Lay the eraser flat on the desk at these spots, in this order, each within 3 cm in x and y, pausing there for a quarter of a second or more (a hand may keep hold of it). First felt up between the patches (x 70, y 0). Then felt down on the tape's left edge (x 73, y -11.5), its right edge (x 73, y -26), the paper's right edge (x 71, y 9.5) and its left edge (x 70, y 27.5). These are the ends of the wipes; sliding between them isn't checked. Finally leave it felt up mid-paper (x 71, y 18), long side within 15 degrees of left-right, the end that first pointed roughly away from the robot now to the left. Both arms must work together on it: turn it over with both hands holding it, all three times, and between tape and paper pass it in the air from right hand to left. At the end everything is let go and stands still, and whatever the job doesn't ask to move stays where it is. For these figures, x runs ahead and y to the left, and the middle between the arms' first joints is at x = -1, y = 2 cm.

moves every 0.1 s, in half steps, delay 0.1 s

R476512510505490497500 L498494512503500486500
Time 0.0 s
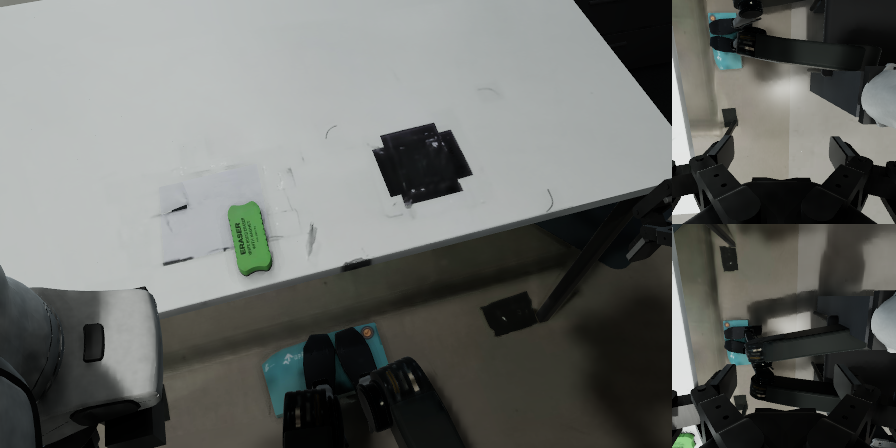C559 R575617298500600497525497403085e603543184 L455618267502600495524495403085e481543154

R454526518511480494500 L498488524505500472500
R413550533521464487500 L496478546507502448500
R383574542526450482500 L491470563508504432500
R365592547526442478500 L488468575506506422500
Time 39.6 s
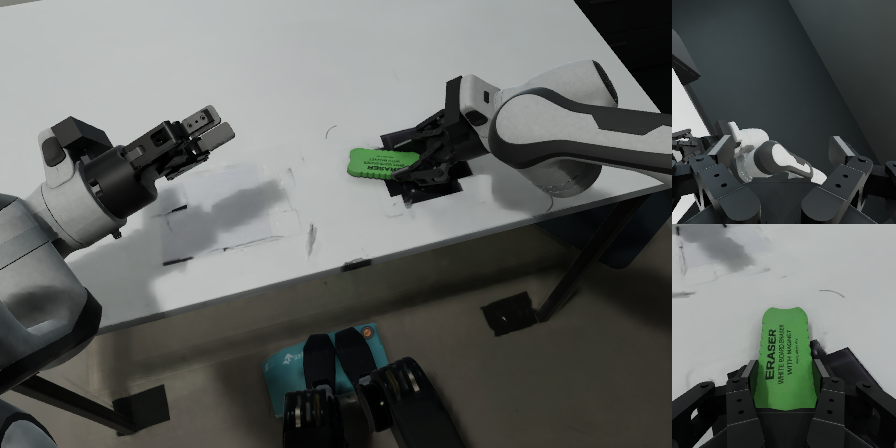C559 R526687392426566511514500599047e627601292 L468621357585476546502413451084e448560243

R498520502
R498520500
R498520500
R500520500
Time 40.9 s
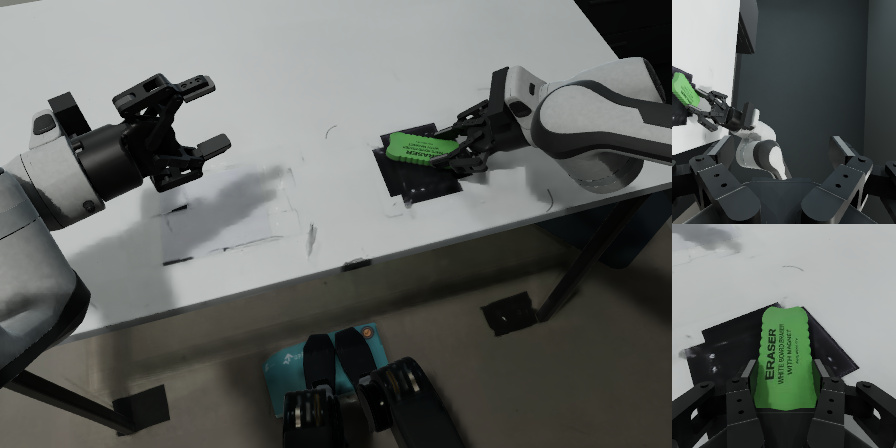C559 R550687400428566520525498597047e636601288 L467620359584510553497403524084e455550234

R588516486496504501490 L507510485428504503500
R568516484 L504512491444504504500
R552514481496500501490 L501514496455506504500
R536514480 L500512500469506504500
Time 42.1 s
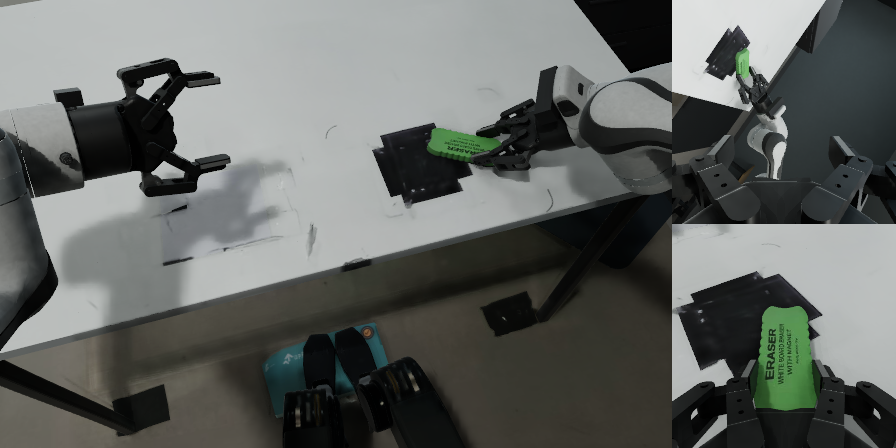C559 R562688401428566522528498596047e641601284 L468620357585528545497418558084e457548231

R503510482 L499508506
R503510482 L497508504
R503510482 L498504502
R501510482
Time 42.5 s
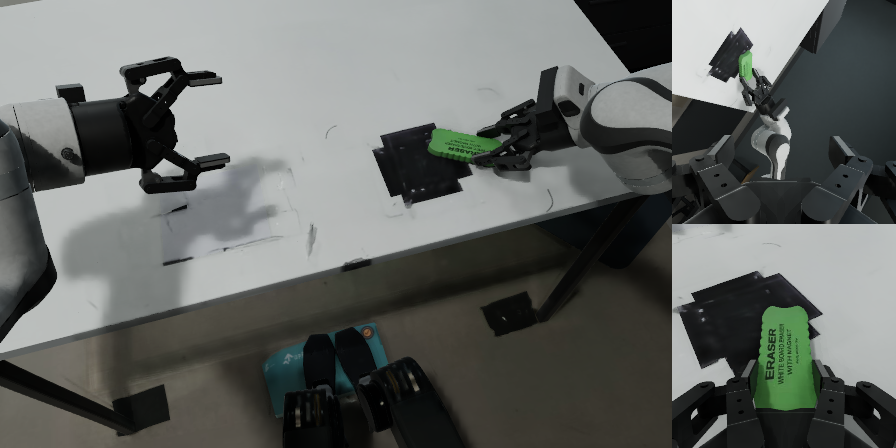C559 R562688400428566522528499596047e641601284 L468622358585529544498419558084e457548232

R501510482 L501496496
R501510482 L503494494
R501510482 L503494494
R501510482 L503494494
R501510482 L501494494
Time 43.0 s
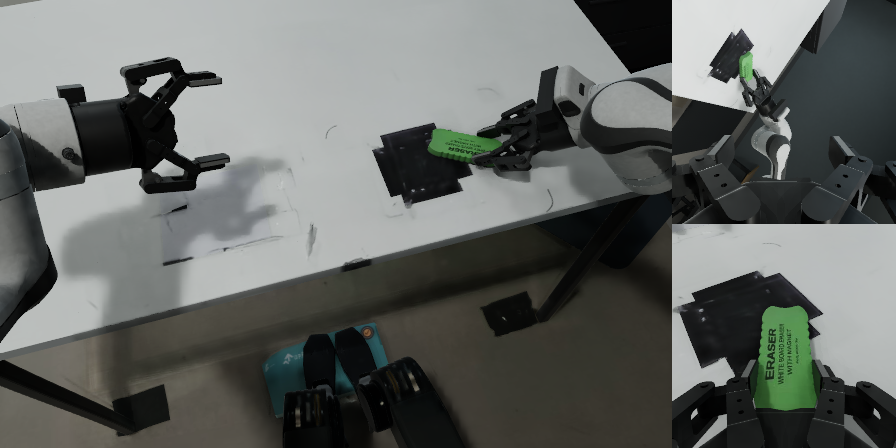C559 R562688400428566522528499596047e641601284 L468622358585529544498419558084e457549233

R501510482 L501496496
R501510484 L499496496
R501510484 L499496496
R501510484 L498496498
R501510484 L498496498
R501510484 L500496498
R501510484
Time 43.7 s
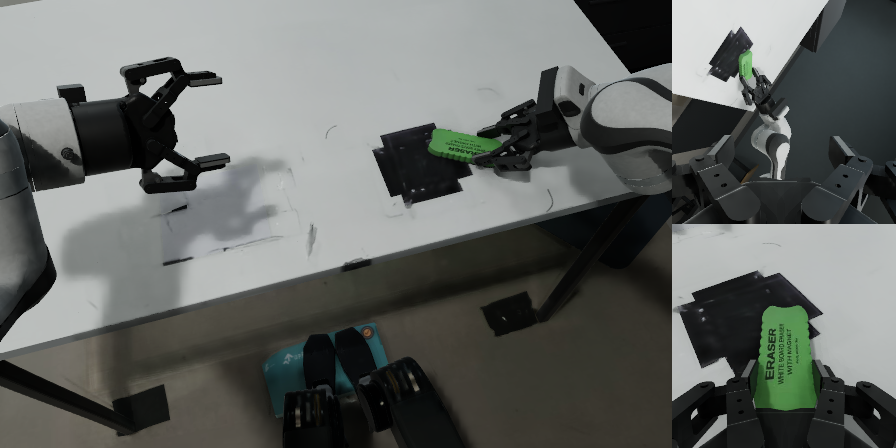C559 R562688400428566522528499596047e641601284 L468621358585529543498418558084e457549233

R501510484
R501510484
R501510484
R492480488 L504516503487498502500
R483452493500496500490 L509530508477496502500
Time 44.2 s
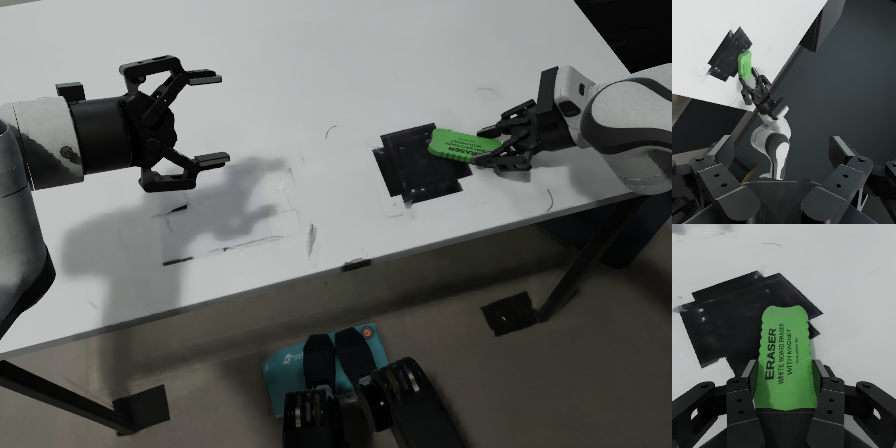C559 R562688400428566522528499596047e641601284 L468621358585529543498419558084e457549233

R449424477500488500490 L517554519459492503500
R418398461500482500490 L523572533446488506500
R390392443498476500490 L530586546440486507500
R376398431496472497490 L532594557435486509500
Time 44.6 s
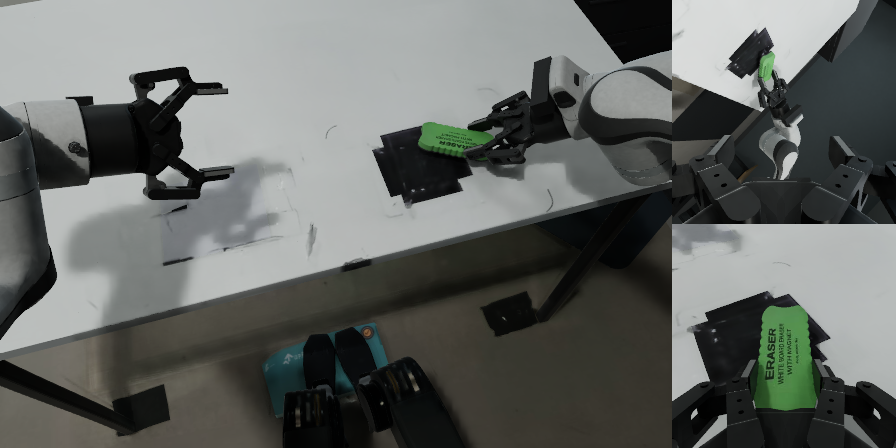C559 R553678398425563517521498598047e640599285 L470628357583540538497434575084e458550235

R370414423495470495490 L529598562435486509500
R366428423495472495490 L525600564435486509500
R365436425495472495490 L521600565435486509500
R365442425495472495490 L519600564435486509500
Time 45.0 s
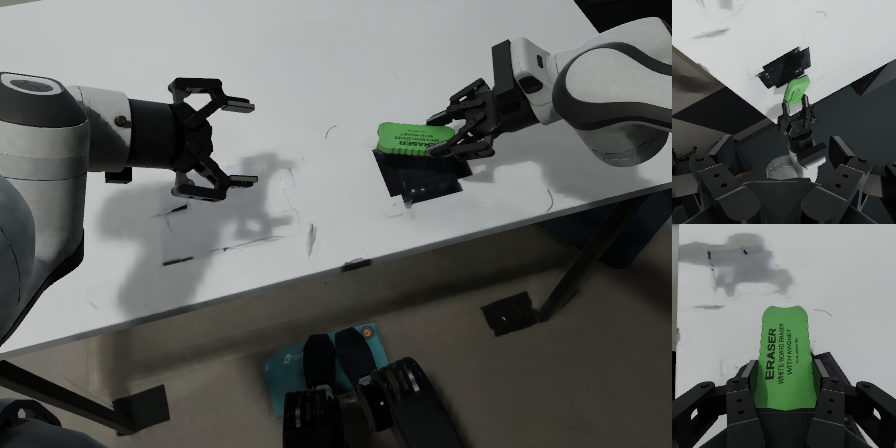C559 R533667388422563504504498600047e635594286 L475640362580553527494463593084e460556242

R380448431495476495490 L517590562442486508500
R395454440495478495490 L516580556448488507500
R419462453495484493490 L514566545458492505500
R439468465495488493490 L511552539467494504500
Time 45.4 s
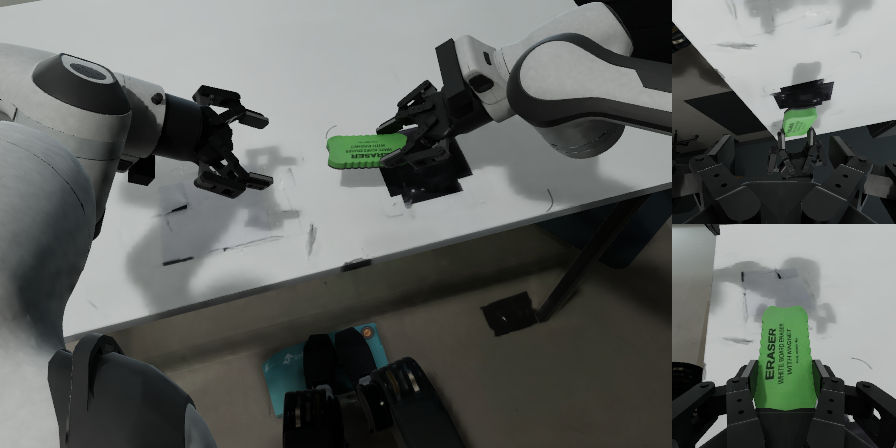C559 R515662379422562493490499599047e629592289 L478651367577561516488490599084e461564251

R461472479497494493490 L506538532477496504500
R474474487497496493490 L506530525483498505500
R485476493497500495490 L505520519489500504500
R492478497497500495490 L505514517493500503500
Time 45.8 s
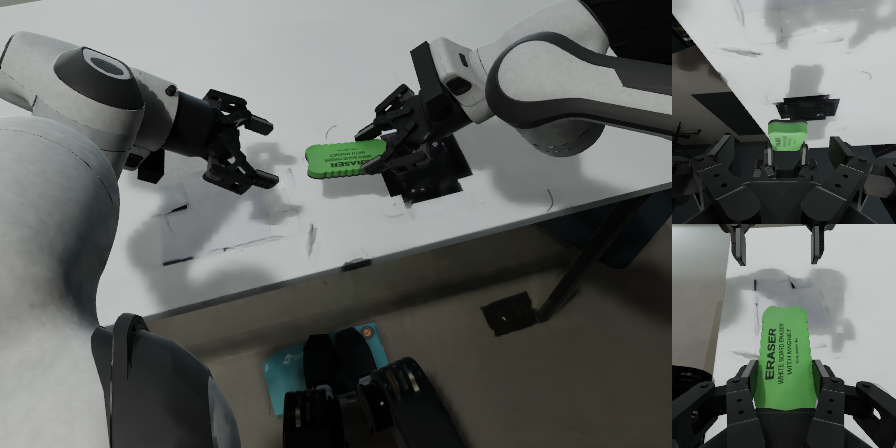C559 R510661376423562490486499599047e626591290 L478654369577563511486499599084e461569255

R494480499497502493490 L505512515
R494480499497502493490 L504512513
R494480499497502493490 L504514511
R494480499497502493490 L506514511
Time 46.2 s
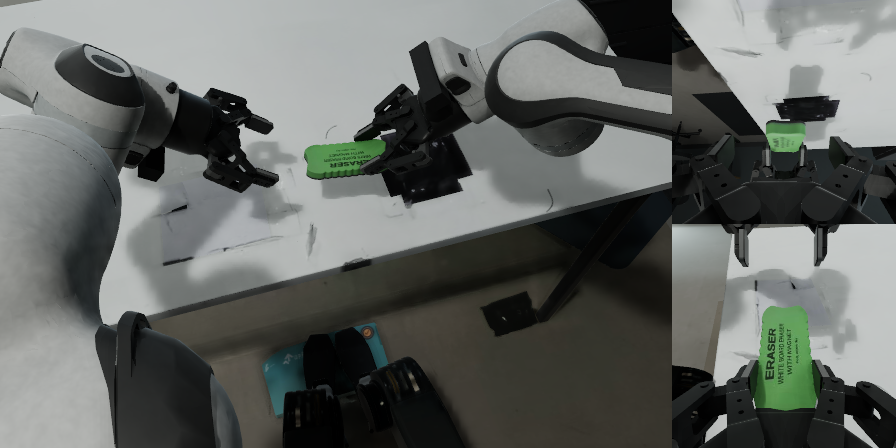C559 R510661376423562490486499599047e626591290 L478654370576564511486499599084e461570256

R494482499497502495490 L506514511
R496488499 L504510509
R498494500 L503506507
hold
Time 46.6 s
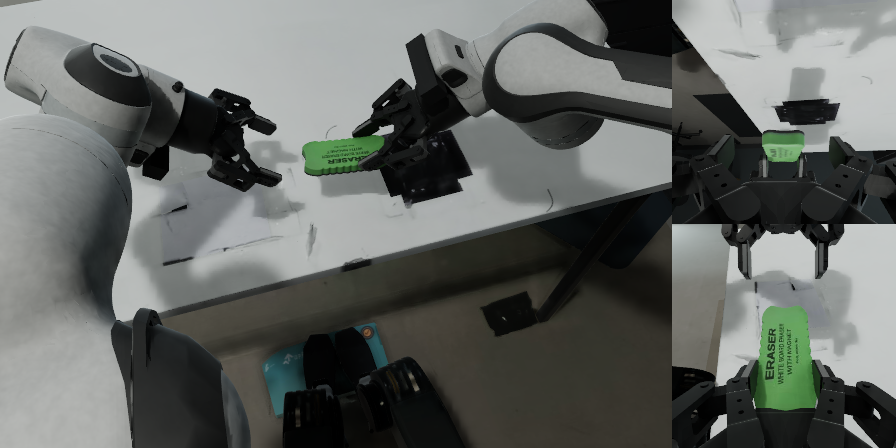C559 R509658376424565490487500599047e625589290 L479656371576564510486501599084e462572257

R502504500 L496498499
R502506500 L496496497
R502506500 L496496497
L500496498
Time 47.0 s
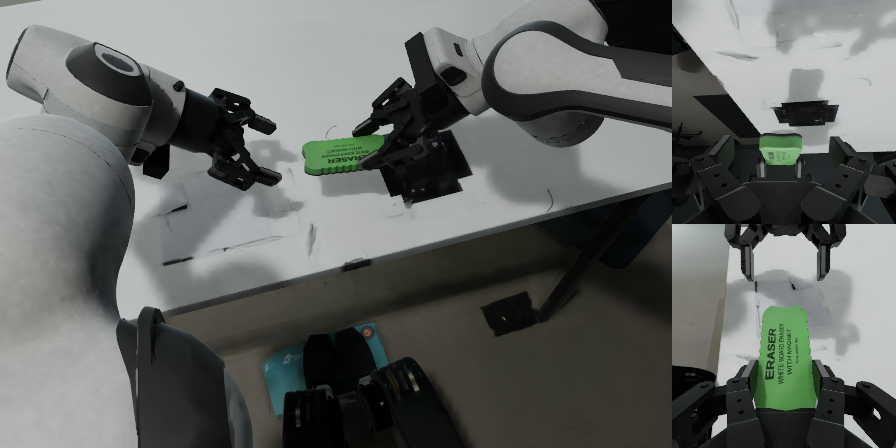C559 R509658376425565490487500599047e625588290 L479656372576565510486501599084e462573257

L501496496
L501496496
R496498499 L501496496
R496498499 L501496496
R496498499 L501496496
L501496496
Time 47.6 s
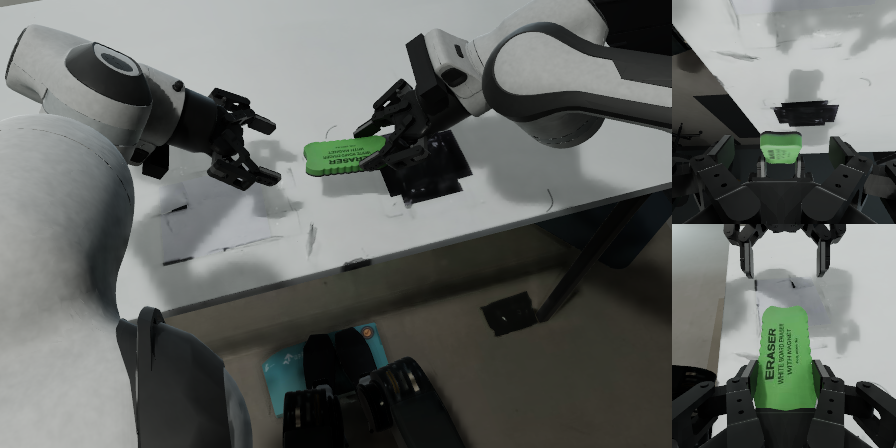C559 R509659376425565490487501599047e625588290 L479656372576565510486501599084e462572257

L501496496
L501498496
hold
hold
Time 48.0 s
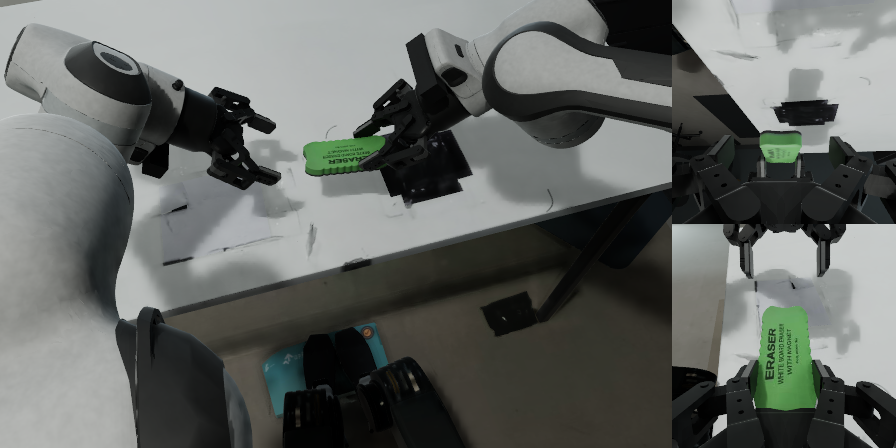C559 R509659376424565490487501599047e625589290 L479656372576565510486500599084e462572257

hold
hold
hold
hold
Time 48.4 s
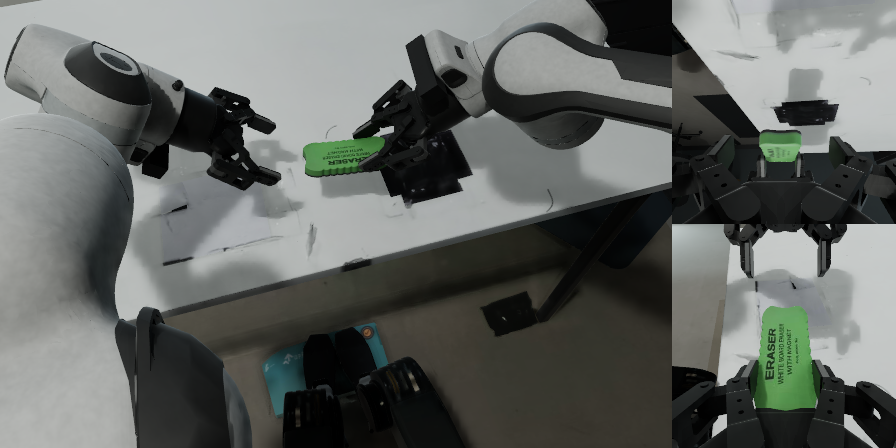C559 R509659376424564489487501599047e625589290 L479656371576564510486501599084e462572257

R500496502
hold
hold
hold
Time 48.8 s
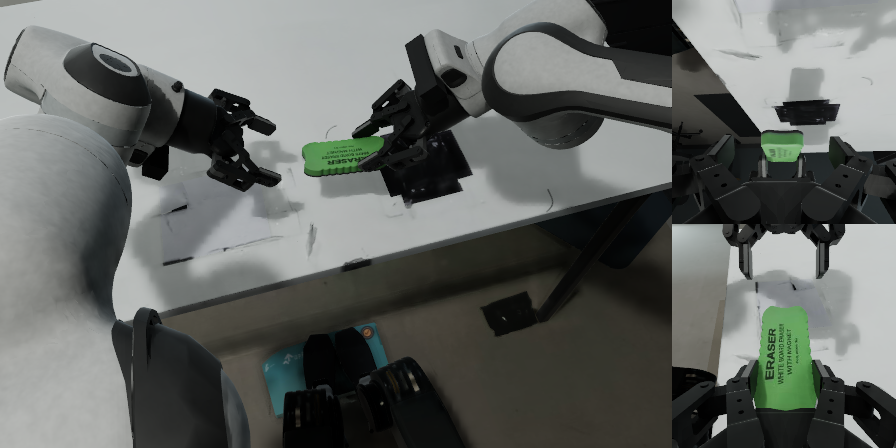C559 R509659376424564489487501599047e625589290 L479656371576564510486501599084e462572257

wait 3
L521504506
L543506510
L569510514
L586514518
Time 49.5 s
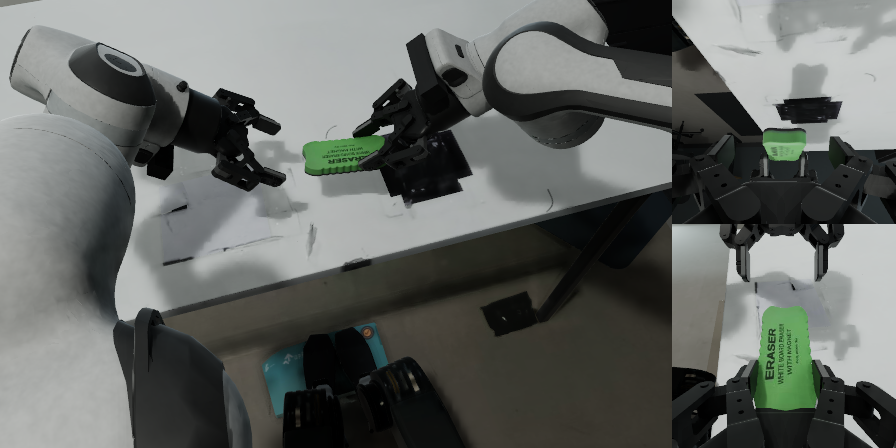C559 R509659376424564490487501599047e625589290 L483656371577563509487501599084e463572257

L582514517498496502500
L572512517
L548508515
L530506516
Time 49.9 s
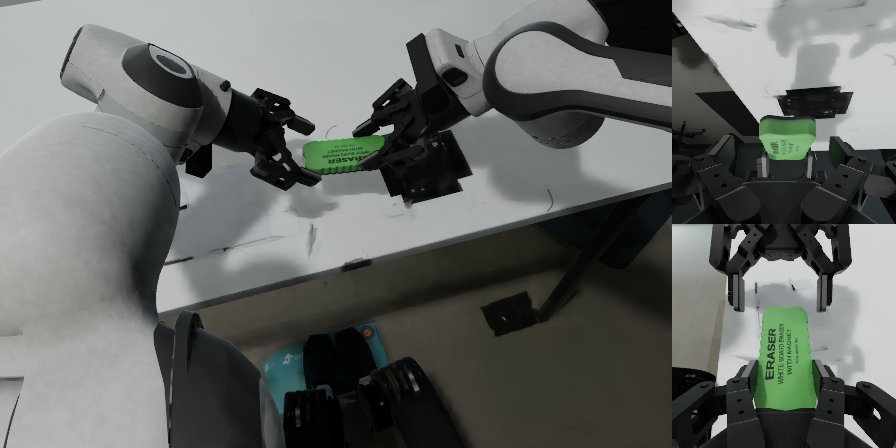C559 R509658376424564490487500599047e625589290 L495657372576564508488501599084e466572257

L514504513500494498495
L508504514500494498495
L506504513500494498483
L506504513500494498488
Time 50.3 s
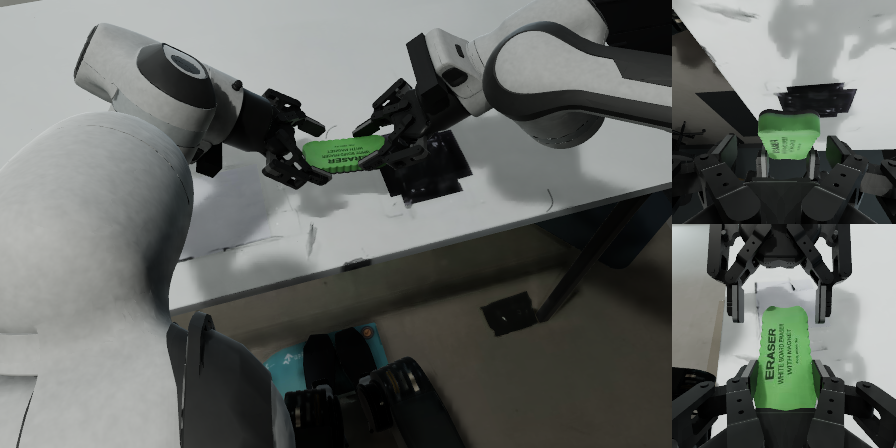C559 R509658376424564490487500599047e625589290 L496658372576564508489501599079e467572258

L506504513500494498489
L506504513500494498500
L506504511
L504504509
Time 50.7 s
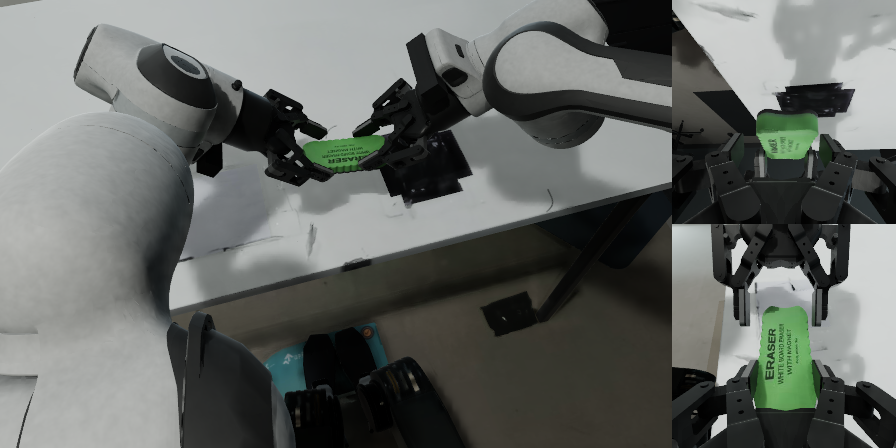C559 R509658376424564490487500599047e625589290 L496657373576564509487501599068e467572258

L503504507
L501504504
L497504504
L497504504
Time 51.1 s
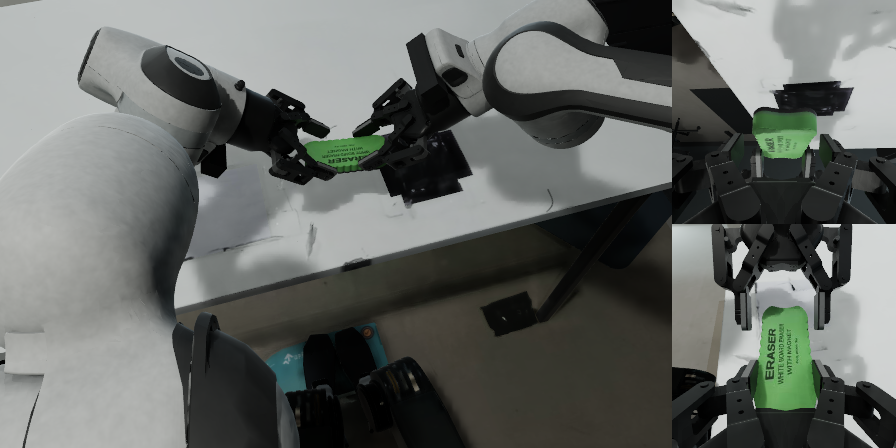C559 R509658376424564490487500599047e625589290 L497658373577563510486502599068e468572258

L497502504500500500460
L497500504500500500460
L499498504500502500460
L502498502500502500460
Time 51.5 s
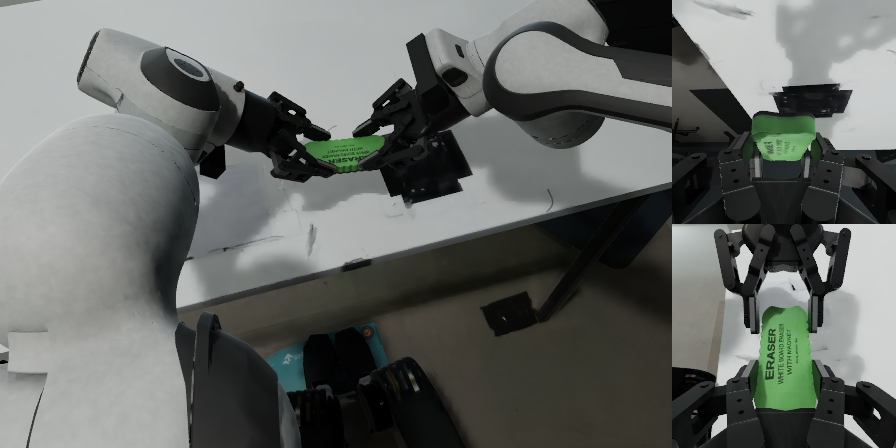C559 R509659376424564489487500599047e625589290 L497658374576564511485501599048e468572258

L502498500500502500460
L502498500500502500460
L502498500500502500460
hold
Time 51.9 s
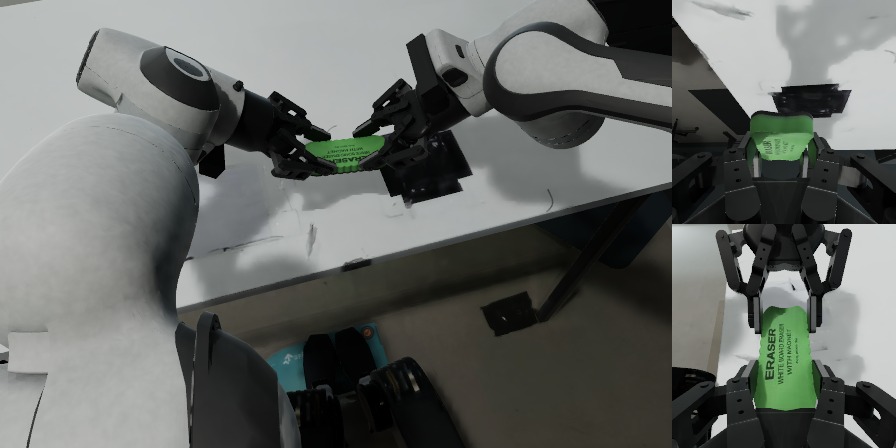C559 R509659376424564490487500599047e625589290 L497658374576564511485501599047e468572258

hold
hold
hold
R506500499500498498539
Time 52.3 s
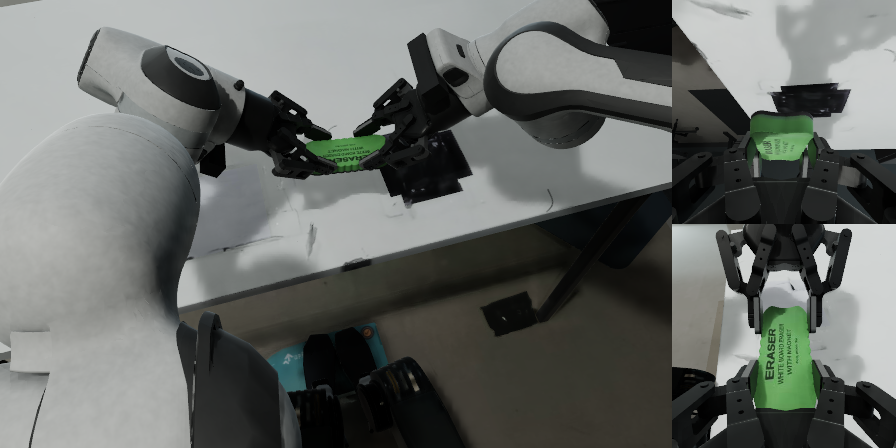C559 R509658376424564490487500599047e625589290 L497658374576564511485501599047e468573258

R516498499498498500539
R539488497492500499539
R560480495486500499531
R572468487476502500518 L476510500500496502490
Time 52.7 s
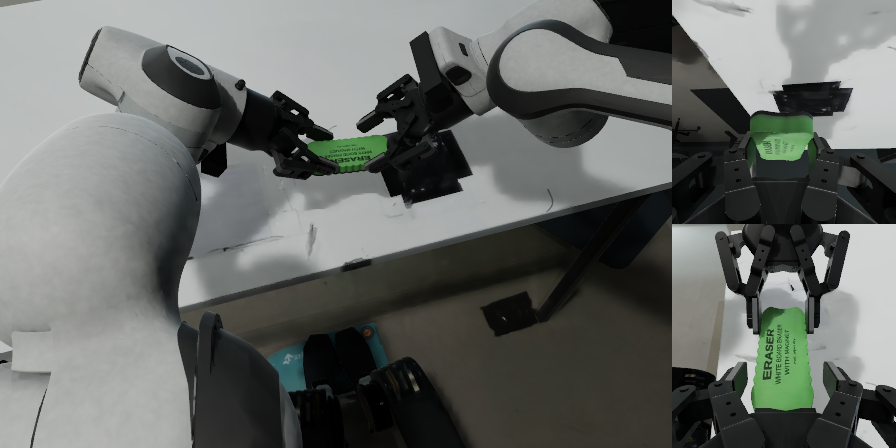C559 R513657376423563488487503599082e628589288 L497658374577563510486501599047e468573258

R575456479469504501505 L454520498500490502490
R564450475464506499500 L419536498499482504490
R552448471460508497500 L393550497499476504490
R540448471458508496500 L377560494502472502490
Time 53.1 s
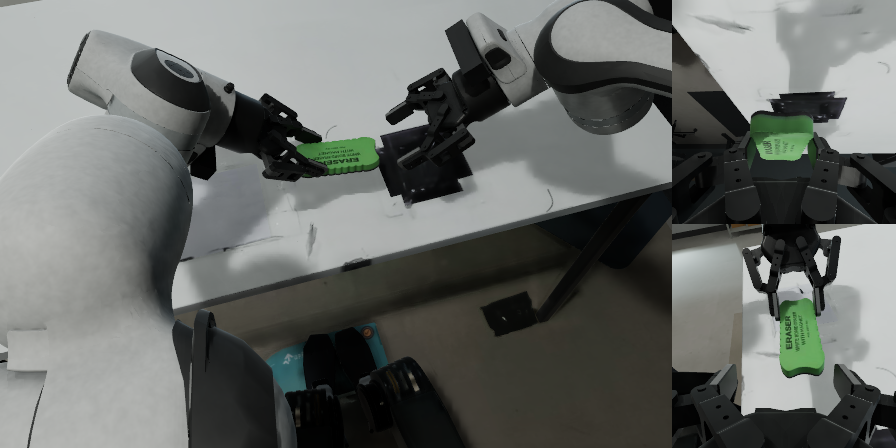C559 R521651373420557481489516598085e633588286 L489661374575565513482502598047e466573258

R532450469458506494500 L374566491502470500490
R530450469459506492500 L388570490504472501490
R528452469457506492500 L404572491506476501490
R528450469457506492500 L432572494506482501490
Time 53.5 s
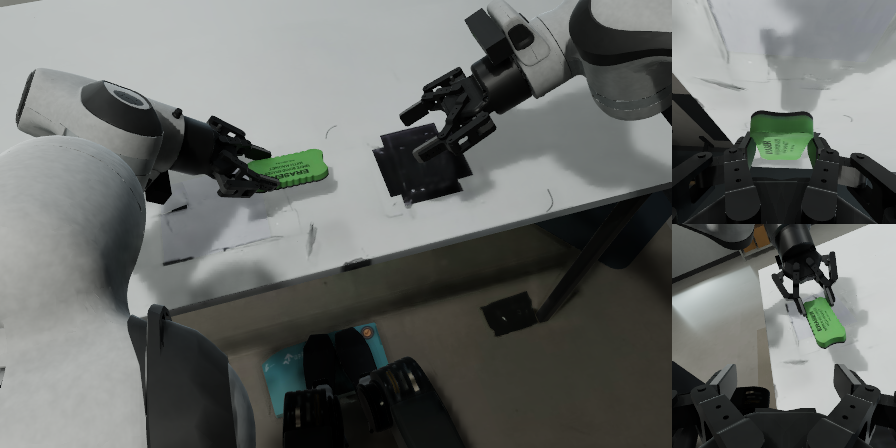C559 R524643368418550473491536593085e635587284 L470671374571567521469504595047e461576259

R528452469457506490500 L454570496506486501490
R526452468459506491500 L476564498506490501490
R524452468459506491500 L490556500508494501490
R523452465459506492500 L496544501508496501490
